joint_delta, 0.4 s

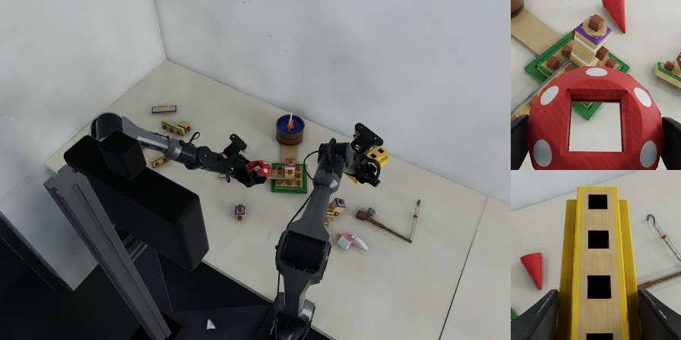R joints 12 85 -77 -22 51 41, 399 -275 276, 62 -17 -76, -33 -94 -7, 52. L joints -42 95 -46 -64 -6 44, 325 22 130, 61 -44 -66, -43 -88 19, 86. Camera -346 -411 1176, 51 33 -79, 53 -85 -1

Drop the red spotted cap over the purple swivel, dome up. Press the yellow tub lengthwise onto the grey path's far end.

R487407526594522368459 L530556392557598539459
